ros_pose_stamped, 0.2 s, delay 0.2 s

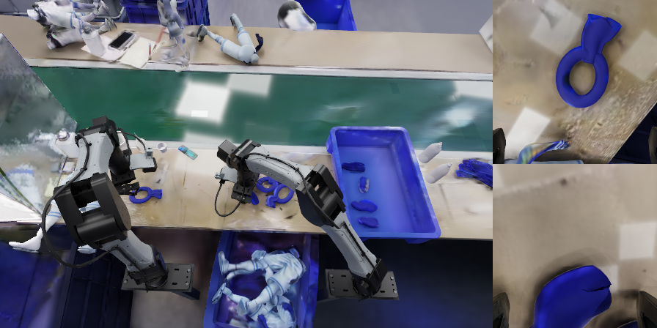R 296 50 18, -3 -3 -100, 96 -27 -2, 86. L 279 430 114, 0 1 -100, -91 -40 -1, 97. Camera -107 48 922, 50 1 -87, 3 -100 1
right_pose: {position: {x: 0.2965, y: 0.0498, z: 0.0178}, orientation: {x: 0.797, y: 0.603, z: -0.021, w: 0.003}}
right_gripper: {position: 0.0859}
left_pose: {position: {x: 0.2794, y: 0.4299, z: 0.1140}, orientation: {x: -0.838, y: 0.546, z: 0.002, w: 0.004}}
left_gripper: {position: 0.0972}

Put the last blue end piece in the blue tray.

right_pose: {position: {x: 0.2944, y: 0.0486, z: 0.0166}, orientation: {x: 0.803, y: 0.596, z: -0.009, w: 0.000}}
right_gripper: {position: 0.0848}
left_pose: {position: {x: 0.2797, y: 0.4298, z: 0.1140}, orientation: {x: -0.838, y: 0.546, z: 0.002, w: 0.005}}
left_gripper: {position: 0.0976}
